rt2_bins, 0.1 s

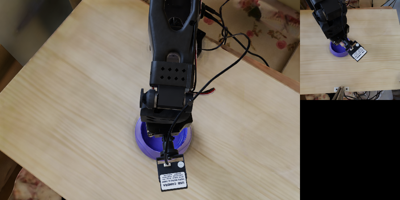R 152 77 63, 1 0 -100, -66 75 0, 12. Camera 252 123 593, -23 -16 -96, -56 83 0

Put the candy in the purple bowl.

0 128 128 123 129 126 128 255
